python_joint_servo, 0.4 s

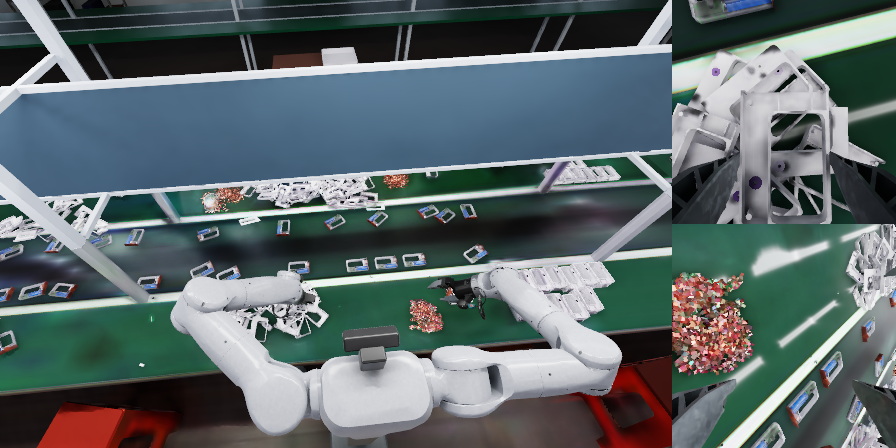R joints -63 3 33 -95 -45 -53 -8, 345 -321 170, 27 66 -70, 26 65 72, 82. L joints -19 -46 56 -107 -133 20 29, 403 195 81, 25 -7 -96, -26 -97 1, 63. Camera -124 74 1224, 62 -4 -78, -9 -100 -2
right.servo_j([-1.092, 0.053, 0.584, -1.661, -0.791, -0.917, -0.144])
right.gripper.move(0.082)
left.servo_j([-0.327, -0.801, 0.986, -1.870, -2.330, 0.346, 0.499])
left.gripper.move(0.063)

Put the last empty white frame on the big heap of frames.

right.gripper.move(0.083)
left.servo_j([-0.304, -0.813, 0.986, -1.853, -2.322, 0.334, 0.492])
left.gripper.move(0.050)
